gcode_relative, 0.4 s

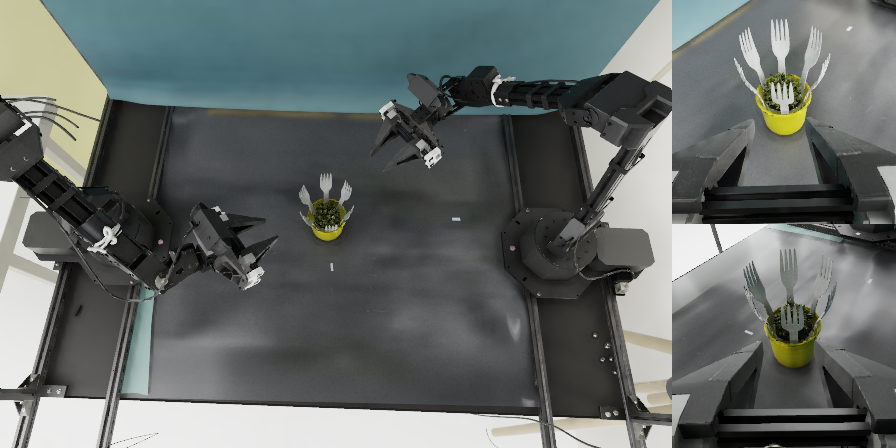R 138 -85 179, -61 74 -29, 78 62 -5, 36. L -27 128 188, 58 -71 -40, -78 -62 -3, 37. Camera -307 -13 951, 36 1 -93, 3 -100 0

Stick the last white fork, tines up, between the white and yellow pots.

T1 G91 G1 X0.2 Y0.2 Z-0.1 A0.0 B0.0 C0.0 S37.4
T2 G91 G1 X0.0 Y0.0 Z0.0 A0.0 B0.0 C0.0 S37.6
